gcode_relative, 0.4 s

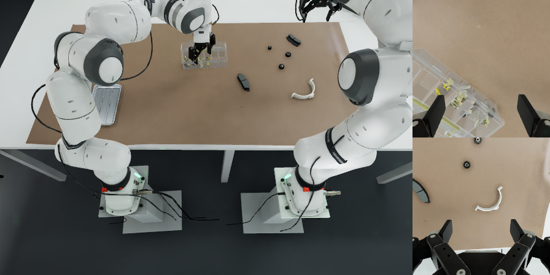R 520 -410 337, -6 -6 -100, -3 -100 6, 87. L 534 42 126, -1 1 -100, -71 70 1, 87. Camera -302 3 987, 43 2 -90, 1 -100 -2

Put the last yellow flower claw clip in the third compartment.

T1 G91 G1 X0.0 Y0.0 Z0.0 A0.0 B0.0 C0.0 S87.6
T2 G91 G1 X-31.5 Y-2.5 Z14.4 A-0.1 B0.1 C16.2 S87.6
